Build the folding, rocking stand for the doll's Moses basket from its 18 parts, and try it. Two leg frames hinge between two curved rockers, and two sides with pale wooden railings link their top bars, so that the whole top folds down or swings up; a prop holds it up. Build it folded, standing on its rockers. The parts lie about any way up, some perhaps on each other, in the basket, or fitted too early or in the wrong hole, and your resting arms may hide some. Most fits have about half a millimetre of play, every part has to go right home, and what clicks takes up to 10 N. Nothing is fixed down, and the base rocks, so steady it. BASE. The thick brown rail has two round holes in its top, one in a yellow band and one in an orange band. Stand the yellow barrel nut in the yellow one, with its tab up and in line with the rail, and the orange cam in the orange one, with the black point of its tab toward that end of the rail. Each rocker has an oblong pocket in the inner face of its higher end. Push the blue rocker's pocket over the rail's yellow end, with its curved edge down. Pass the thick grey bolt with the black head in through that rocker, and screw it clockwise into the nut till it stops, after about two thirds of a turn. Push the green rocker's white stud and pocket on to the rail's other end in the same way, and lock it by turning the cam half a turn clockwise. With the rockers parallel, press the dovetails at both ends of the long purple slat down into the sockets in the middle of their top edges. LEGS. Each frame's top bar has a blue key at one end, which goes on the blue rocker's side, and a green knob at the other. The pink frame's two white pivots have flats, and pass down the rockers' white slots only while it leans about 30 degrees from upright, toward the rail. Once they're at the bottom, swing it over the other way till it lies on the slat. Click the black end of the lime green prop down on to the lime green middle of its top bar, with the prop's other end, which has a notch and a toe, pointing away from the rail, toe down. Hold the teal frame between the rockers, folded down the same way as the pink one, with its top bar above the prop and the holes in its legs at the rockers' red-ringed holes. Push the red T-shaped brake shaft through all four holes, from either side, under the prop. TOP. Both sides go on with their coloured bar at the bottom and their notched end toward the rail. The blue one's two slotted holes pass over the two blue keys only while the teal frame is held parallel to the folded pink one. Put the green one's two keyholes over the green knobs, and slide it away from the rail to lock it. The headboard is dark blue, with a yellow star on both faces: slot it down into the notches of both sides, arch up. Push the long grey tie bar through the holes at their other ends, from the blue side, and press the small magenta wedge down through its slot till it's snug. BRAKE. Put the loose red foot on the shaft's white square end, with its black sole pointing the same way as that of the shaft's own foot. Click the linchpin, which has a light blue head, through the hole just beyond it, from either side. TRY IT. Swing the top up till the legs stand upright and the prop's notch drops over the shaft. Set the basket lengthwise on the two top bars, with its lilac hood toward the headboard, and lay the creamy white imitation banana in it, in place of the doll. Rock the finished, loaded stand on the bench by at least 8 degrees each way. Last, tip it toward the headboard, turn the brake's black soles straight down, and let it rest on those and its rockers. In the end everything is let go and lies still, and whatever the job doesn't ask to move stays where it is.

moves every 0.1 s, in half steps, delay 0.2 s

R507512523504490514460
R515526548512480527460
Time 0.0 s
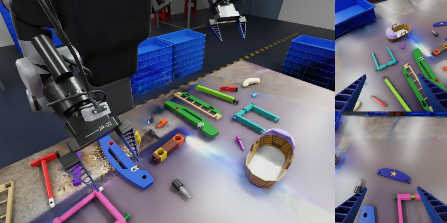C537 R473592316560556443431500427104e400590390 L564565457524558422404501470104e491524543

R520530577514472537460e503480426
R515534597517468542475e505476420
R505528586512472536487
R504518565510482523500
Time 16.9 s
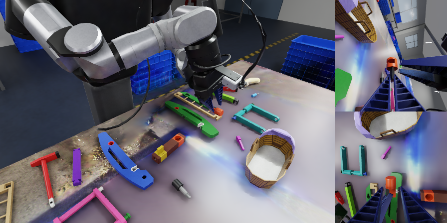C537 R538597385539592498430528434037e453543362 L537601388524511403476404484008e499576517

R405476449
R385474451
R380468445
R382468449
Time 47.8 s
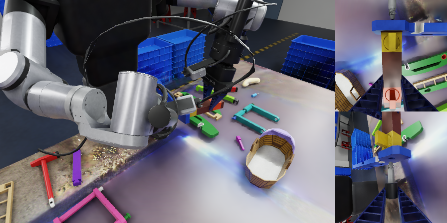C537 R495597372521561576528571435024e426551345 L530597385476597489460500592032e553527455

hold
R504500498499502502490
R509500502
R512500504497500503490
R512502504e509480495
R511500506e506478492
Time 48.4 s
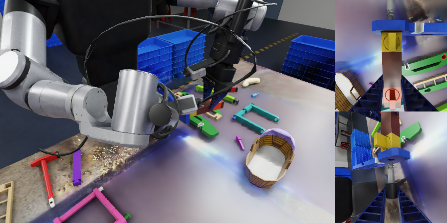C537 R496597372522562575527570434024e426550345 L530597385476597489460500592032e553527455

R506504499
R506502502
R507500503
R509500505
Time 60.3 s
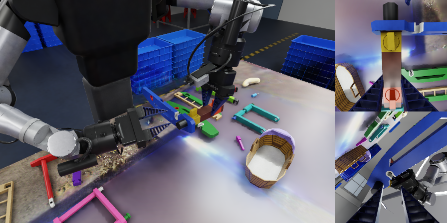C537 R499595371591500541468437571039e376571362 L530599377482597482439503579032e552528452

L493504438489450501490e486524473
R498496512e500508510 L489496427483450505490e484528472
R499494514e500510513 L486494440484460507466
R499492520 L487490449485470506464
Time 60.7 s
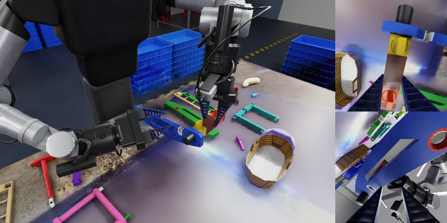C537 R499596369592502539471438572041e376572363 L530601365493595470411508546037e549531447

R501492524503494497500 L487488462488484506462
R500502510 L490492484496498502462
L499496494498500499463
R501502496 L500498497500500500463
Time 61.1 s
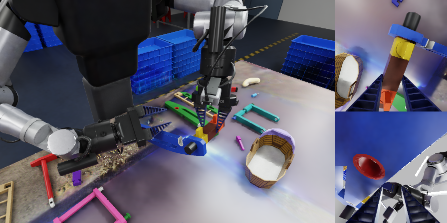C537 R499595372591500541468437571040e376573364 L529600359495593464406508533038e548533444

R501502496 L500498497500500500463
hold
hold
hold
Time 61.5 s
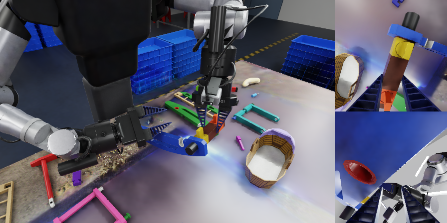C537 R499595372591500541468437571040e376572364 L529600358495593463406508533037e548533444

hold
R483500492
R466500485
R449500477
R442498474
R449498477
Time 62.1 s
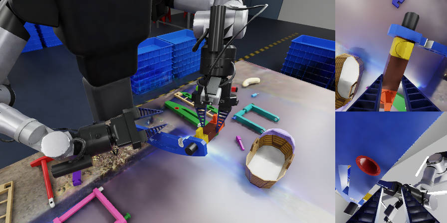C537 R495595370591500541468437571040e373571364 L529599358495593463406508533037e548533444

R463498483
R464470494500490500495
R459446500500482503495e477464481
R458428536498462509500e484446459
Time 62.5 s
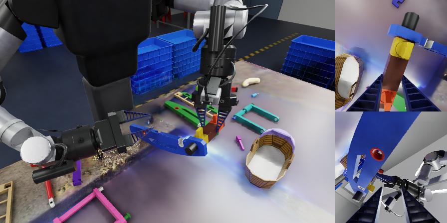C537 R484594366590501543467436570038e368566362 L529599358495593463406508533037e548533444

R455428572497448513500
R456450583491444521500
R454476583487446528500
R455498566480452535500
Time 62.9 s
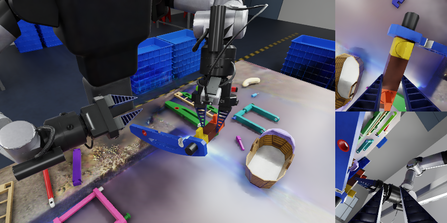C537 R475582376572511569454433558036e367554354 L529599358495593463406508533037e548533444

R453514552473458537500
R459530529466468539500
R464540512462474541500
R476542488457486540500
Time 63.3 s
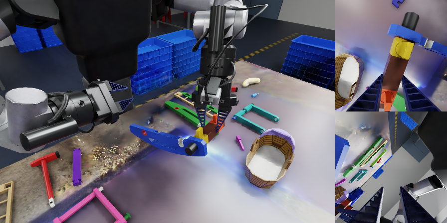C537 R467584386546537581456430557036e371543345 L529599358495593463406508533037e548533444

R484544472454494538500
R500540452449504531500
R510534439447510527500
R528520430449518518500
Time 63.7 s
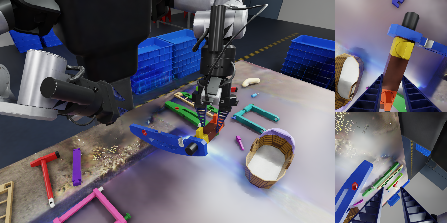C537 R463595379523575562475443578036e379531339 L529599358495593463406508533037e548533444

R538514428450522514500e538482487
R548500428454526506500e540490489
R554490433456528501500
R563480435458532495500
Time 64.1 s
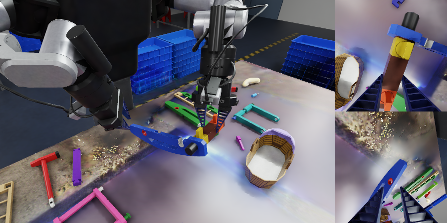C537 R469599365521593531494470595036e386526336 L529599358495593463406508533037e548533444

R568474441462532490500
R576470453464532484500
R583470464465532480500
R570488492477520484500e570540502
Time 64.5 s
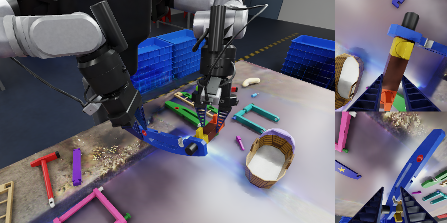C537 R486594348531595491523502597036e397526335 L529599358495593463406508533037e548533444

R556506514489510491500e562554509
R528510513497506497500
R506504505
hold
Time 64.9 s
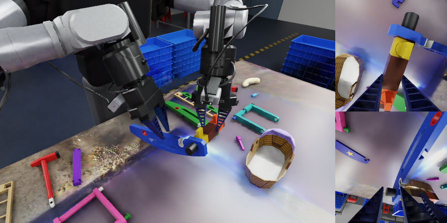C537 R497593347537590477533510594036e408531335 L529599358495593463406508533037e548533444

hold
hold
R503532500522498492500
R505562497542498483500
R501560483529504490500
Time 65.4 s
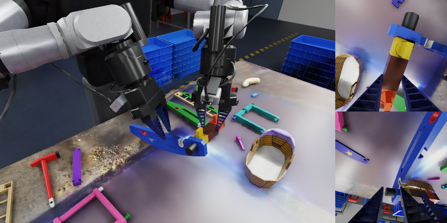C537 R499595349540590483532504595036e407534336 L529599358495593463406508533037e548533444

R507538488507504498500e494540511
R517530501e512540510
R516536500
R511526499
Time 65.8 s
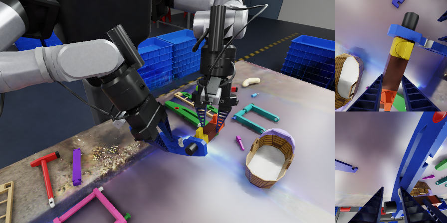C537 R500603347543590493533492594035e401540337 L529599358495593463406508533037e548533444

R505518504 L496500499
R503508505503498500466 L494498498
R501504506503498500466 L495498496
R499502502500500500480
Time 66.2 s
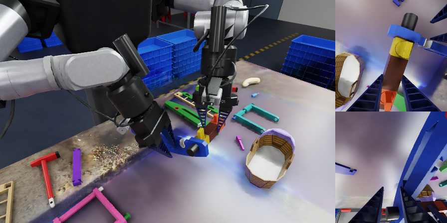C537 R502608346543590493533491594021e403543338 L529600358495593463406508533037e548533444

hold
hold
hold
hold
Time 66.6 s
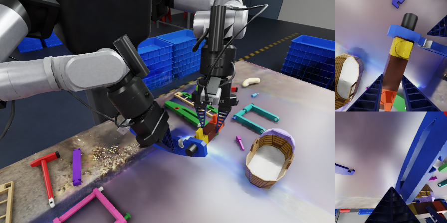C537 R502608346544590493533491594000e402543338 L529599358495593463406508533037e548533444

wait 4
R489478501
R478456502
R482446503498502499534
R487454507497504497534
R494476521491514495525e505524507
R499492530485522493507e525556517
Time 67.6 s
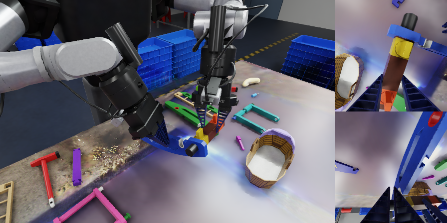C537 R498601347543590492535491593018e400541337 L529599358495593463406508533037e548533444

R501504550486524492500
R499502546483526492500
R498506547485524493500e552634583
R498506547489526491500
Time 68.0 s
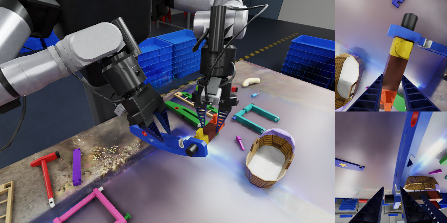C537 R497599352544586474550500586034e405550341 L529599358495593463406508533037e548533444

R499506527494516495500
R500504516e510522523
hold
hold
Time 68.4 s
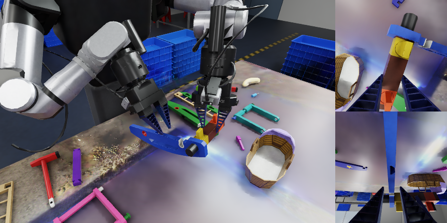C537 R496600359543582462561504579034e413568354 L529599358495593463406508533037e548533444

hold
hold
R510516490
R519534482
R518544481e487534533
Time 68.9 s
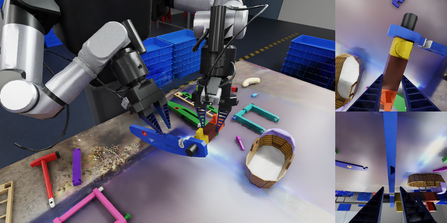C537 R497601359543582462562504579034e413570355 L529599358495593463406508533037e548533444

R515540481e488542544
R509528492
R503514493
R503504497500500500466e499516520
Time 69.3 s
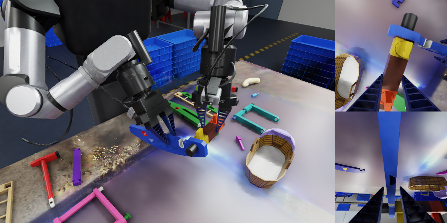C537 R501608356543582462561504579034e411575360 L529599358495593463406508533037e548533444

R501502498500500500466e499516520
R499502502503502500480
R498502499502500501487
R498502499500500500487
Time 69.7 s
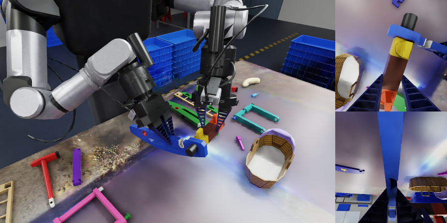C537 R501609355543582462561504579014e411577362 L529600358495593464406508533037e548533444

R500502500500500500487
hold
hold
hold
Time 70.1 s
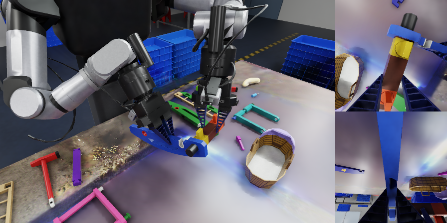C537 R501609355544582462561504579014e411577362 L529600358495593464406508534037e548533444

hold
L500500500499500502515
L500500500499500502515
L500500500500500500513
L499504504
R500496500 L499504504
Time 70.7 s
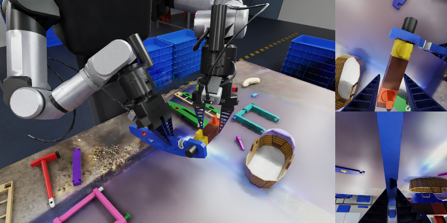C537 R501609355543582463562504579014e411577363 L529599358495593463406508533050e548533444

hold
hold
L501484508
L502464514
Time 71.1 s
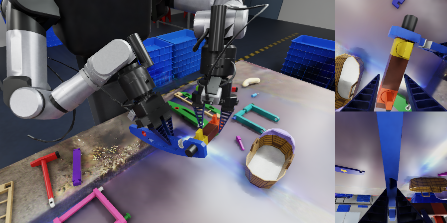C537 R501609355543582463561504579014e411577362 L529599358495593463406508533050e548532444

L503442518
L502432522
L503442518
L503454512
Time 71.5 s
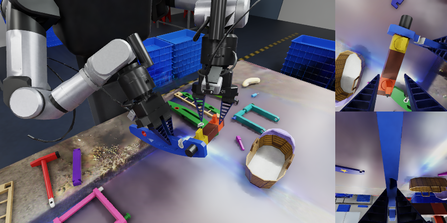C537 R501609355543582463561504579014e411577362 L529592362495593464406508534050e549529446

L507480529503486505531
L513498544507470511531
L513532570513456516519e513522544
L511554586516448518500e515532555
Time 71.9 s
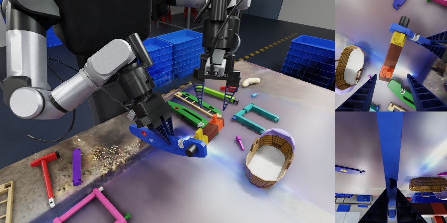C537 R501609355543582463561504579014e410577362 L530585366495593464404505527070e551525451

L509570597516446518500
L505572599517446517500
L498576601519446515500
L494578603519446515500
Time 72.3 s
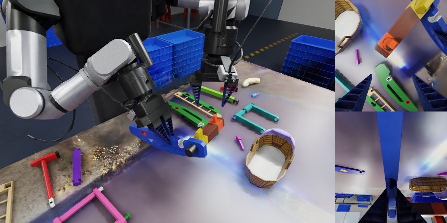C537 R501609355543582463561504579014e410577362 L532597386495596474402490483081e554530463

L489582604518448512500
L484584603520450511500
L484572577514466508500e492536545
L490558551509478505500e491536531
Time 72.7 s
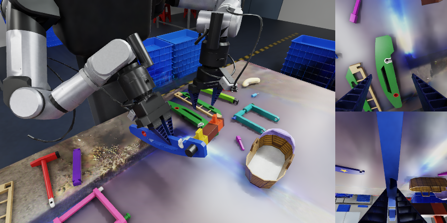C537 R501609355543582463561504579014e410577362 L531611404494598483415486450081e554534474

L494530521505488504500
L496510505
L501500498
hold
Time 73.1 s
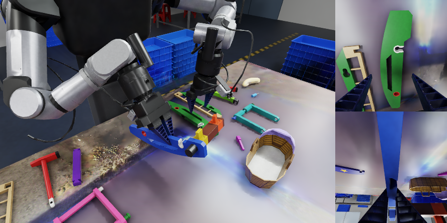C537 R501609355543582463561504579014e410577362 L529621413493599489423487437081e553539480

hold
L498534496500500497500
L496568492
L490568500
L497550500
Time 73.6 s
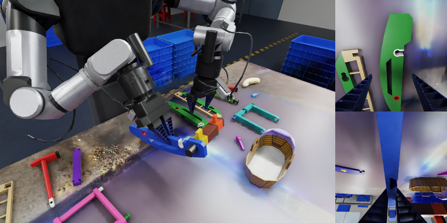C537 R501609355543582463561504579014e410577362 L529625411494599488423488438081e553541479

L500528500
L499518502
L500508500501500498460
L499504502501502498460
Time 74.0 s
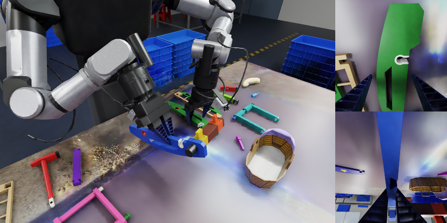C537 R501609355543582463561504579014e410577362 L528634411494599488423488437081e551546477

L502502501500500500460
L500500500500500500460
L500500500500500500460
L502500501500500500460
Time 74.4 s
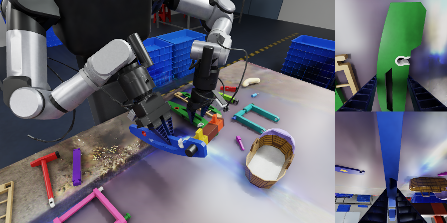C537 R501609355543582463561504579014e410577362 L528634411494599489423488438057e551547477

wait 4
L500478500
L500456500
L500458484485500509490
L500472474472502519490
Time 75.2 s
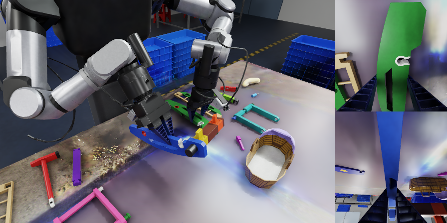C537 R501609355543582463561504579014e410577362 L528632412494599489423488437057e551545479

L500480474465500528490
L501478470457498535490
L506480474459498531490
L508484478467498528490e481522546
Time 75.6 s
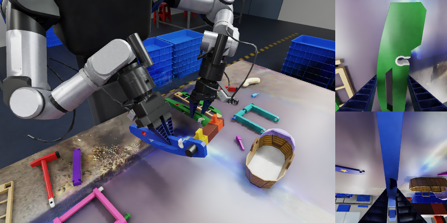C537 R501609355543582463561504579014e410577362 L527625406477592468426463445057e551541487

L504484475469498526490e478536534
L504484475469496526490
L504484475469496526490
L503482474466498529490
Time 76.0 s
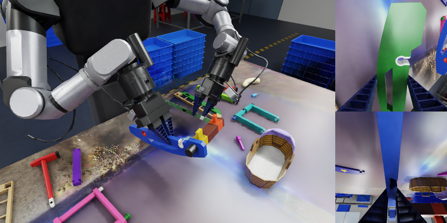C537 R501609355543582463561504579014e410577362 L527621401458572445437433460057e547547497

L503480471461498533490
L505478468458498536490
L505476468457498537490
L508474468457496537490
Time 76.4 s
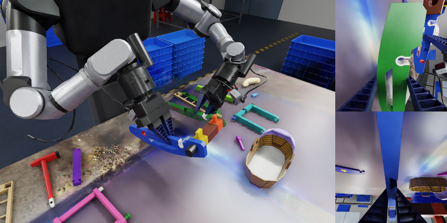C537 R501609355543582463561504579014e410577362 L526616395446547430452415480057e541558497

L508476468461498533490
L507478469463498530490
L506482477474498523490
L505488484483498515490
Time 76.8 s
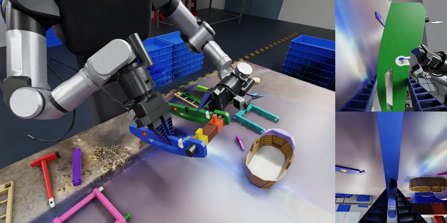C537 R501609355543582463561504579014e410577362 L526611389438506421477403511057e534572484

L505492491492500507490
L501496493
L500496497
L497496497
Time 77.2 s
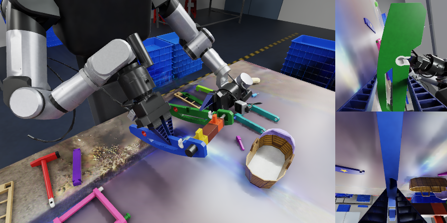C537 R501609355543582463561504579014e410577362 L527610387439497421483403517057e532575475

L497496497
L497496497
L497496497
hold
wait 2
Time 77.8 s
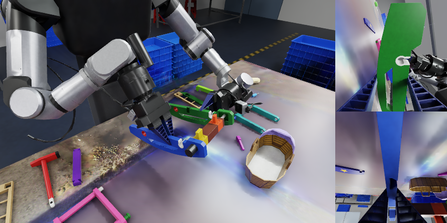C537 R501609355543582463561504579014e410577362 L527610387439497421483403517057e532574475

hold
L497500495
L495502491499500502490
L492502491
L495500493
hold
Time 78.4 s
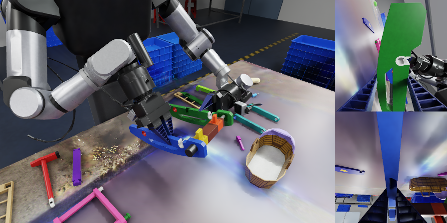C537 R501609355543582463561504579014e410577362 L526610386438496421484403518057e532575474

hold
L502504501
L502504501
hold
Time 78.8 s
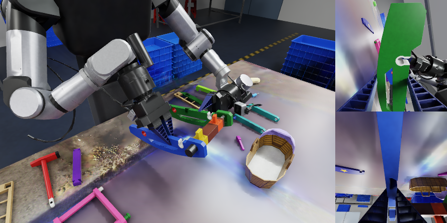C537 R501609355543582463561504579014e410577362 L526609385438496421484403518057e532575474

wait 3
L498500499
L497500497
L497500495
L495500493
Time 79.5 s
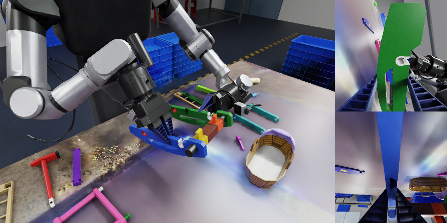C537 R501609355543582463561504579014e410577362 L526610385439496421484403518057e532575474

L495500493
L494498495
L494500495
L494498495
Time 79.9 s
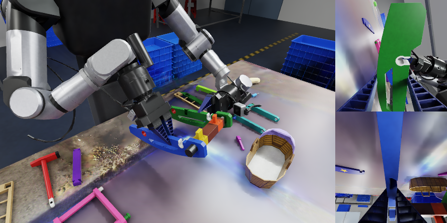C537 R501609355543582462562504579014e410577362 L525610384439496421483403518057e531575473

L495498493
L495498493
L495500496
L495500496
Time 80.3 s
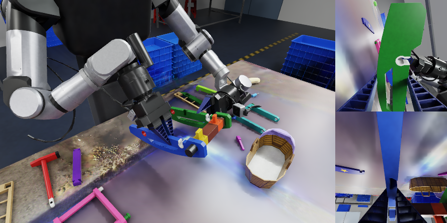C537 R501609355543582463562504579014e410577362 L524610383439496421484403518057e531576473

L497498495
L497498495
L495500496
L495498493
